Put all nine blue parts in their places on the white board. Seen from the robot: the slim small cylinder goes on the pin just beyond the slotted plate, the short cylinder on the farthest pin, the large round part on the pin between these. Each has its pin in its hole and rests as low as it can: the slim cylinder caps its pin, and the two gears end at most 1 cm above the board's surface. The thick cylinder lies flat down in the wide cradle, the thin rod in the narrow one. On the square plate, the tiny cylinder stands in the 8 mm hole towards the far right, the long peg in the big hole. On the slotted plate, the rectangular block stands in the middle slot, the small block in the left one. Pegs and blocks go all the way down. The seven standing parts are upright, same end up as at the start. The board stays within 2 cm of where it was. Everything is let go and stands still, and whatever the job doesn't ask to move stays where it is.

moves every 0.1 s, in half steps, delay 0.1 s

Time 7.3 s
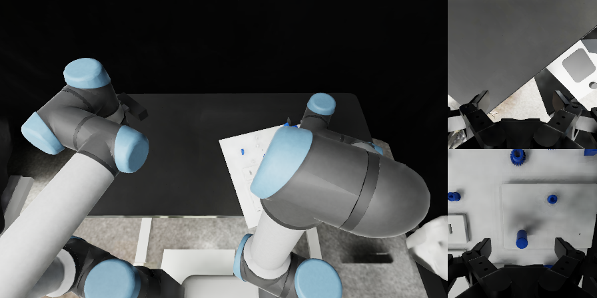C557 R571725380500600500596500527085 L432668348498600496575499434084

R498516500
R498508500
R498504500
hold
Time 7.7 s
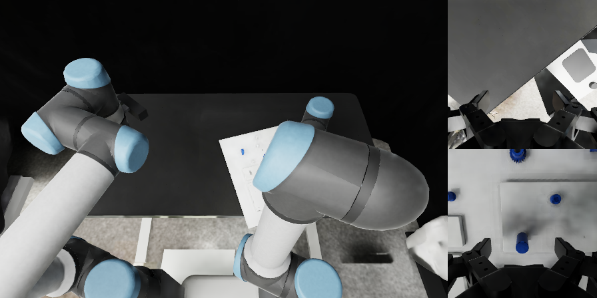C557 R571727380500600500596500527085 L432668348498600496575499434084

hold
hold
hold
R500498500500500500460
R500498500500500500460
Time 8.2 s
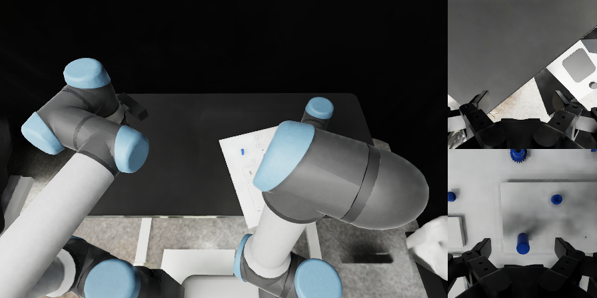C557 R571727380500600500596500527085 L432668348498600496575499434084

R500498500500500500460
hold
R500498500500500500460
R500498500500500500460
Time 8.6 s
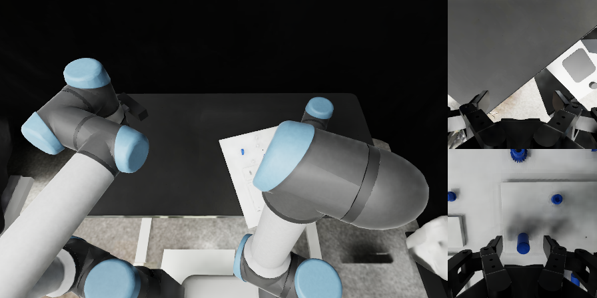C557 R571727380500600500596501527050 L432668348498600496575499434084

R500498502500500500460
R500498502500500498460
R502498502500500498467
R502498502500500498482
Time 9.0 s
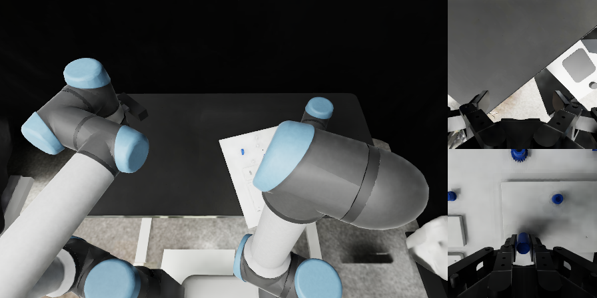C557 R571727379500600499596500527015 L432668348498600496575499434084

R502498502500500500485
R502500502502500500485
R502500500502500500485
R500500500
hold
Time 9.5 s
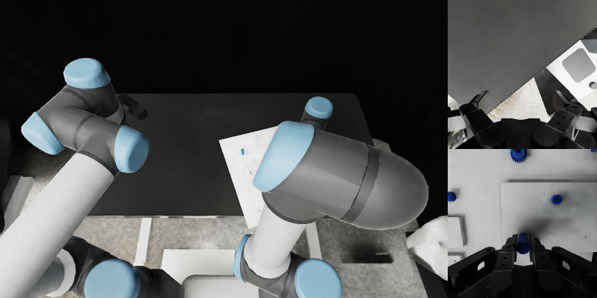C557 R571727380500600500596500527015 L432668348498600496575499434084

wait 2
R500498500
R500496502
R500494502
R500490502
R500488502
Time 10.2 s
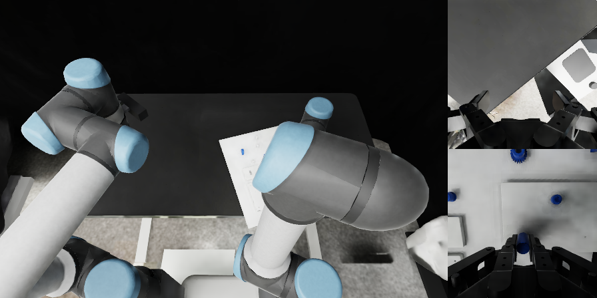C557 R571727380500600500596500527015 L432668348498600496575499434084

R502484502
R502482502
R502480500
R502474500
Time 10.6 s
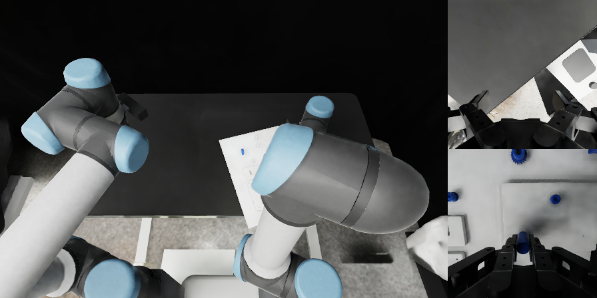C557 R571725380500600501596500527015 L432668348498600496575499434084

R500466500
R500472500
R500480500
R500488500
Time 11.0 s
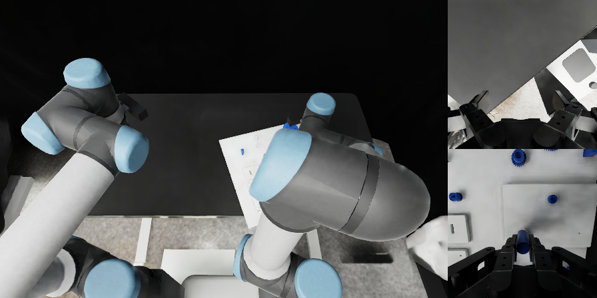C557 R571722380500600501596500527015 L432668348498600496575499434084

R500494500
hold
hold
hold
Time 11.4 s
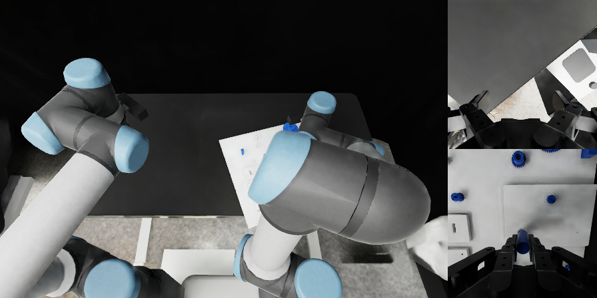C557 R571721380500600501596500527015 L432668348498600496575499434084

hold
hold
hold
hold
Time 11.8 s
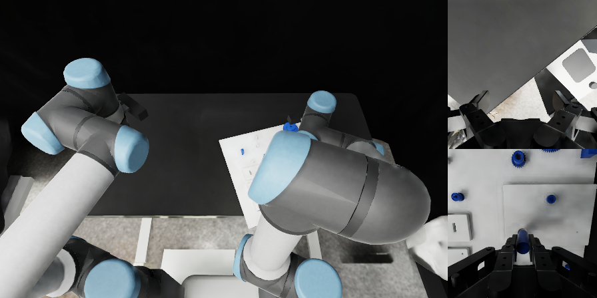C557 R571721380500600500596500527015 L432668348498600496575499434084

R478496479
R426490427
R364488356
R318496290
R345502316
R353516303
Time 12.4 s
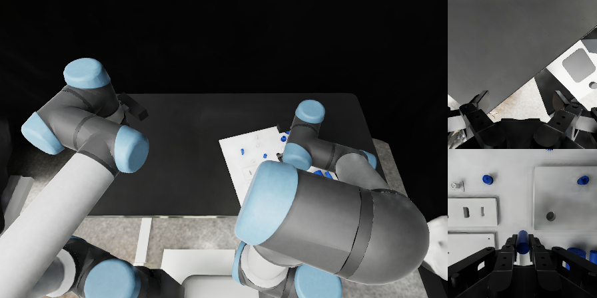C557 R555719363500600501596500527015 L432668348498600496575499434084

R385524333
R420522377
R449516419
R473512454
